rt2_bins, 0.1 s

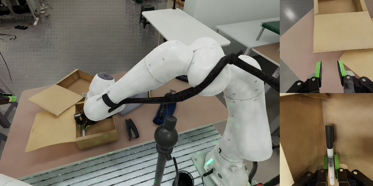R 339 226 22, 0 46 -89, 0 -89 -46, 11. L 462 505 208, 49 -51 -70, -72 -69 0, 30. Camera -216 87 741, 69 -21 -69, -29 -96 0

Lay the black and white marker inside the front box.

0 128 127 130 128 128 127 175 128 128 128 128 128 128 163
